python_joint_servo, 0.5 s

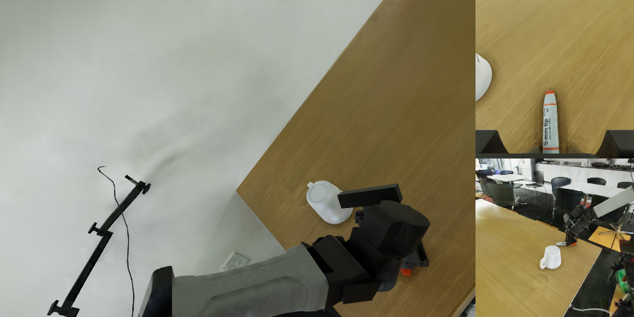R joints -28 142 98 -14 -31 -37, 507 -199 13, 64 24 -73, 32 -95 -2, 37. Camera 372 -399 547, 28 84 -46, 46 -54 -71
arm.servo_j([-0.493, 2.481, 1.714, -0.241, -0.541, -0.654])
arm.gripper.move(0.037)

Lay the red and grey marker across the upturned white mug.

arm.servo_j([-0.491, 2.478, 1.709, -0.239, -0.541, -0.654])
arm.gripper.move(0.000)
